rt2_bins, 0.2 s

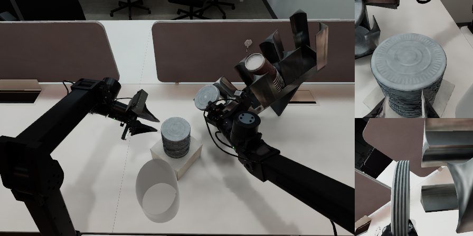R 417 -106 236, 92 36 -17, 10 -63 -77, 11. L 353 82 211, -13 -90 -41, -99 15 0, 35. Camera -16 -3 733, 61 2 -80, 1 -100 -1

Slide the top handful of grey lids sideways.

0 129 127 125 128 128 128 255 127 124 128 128 127 129 157
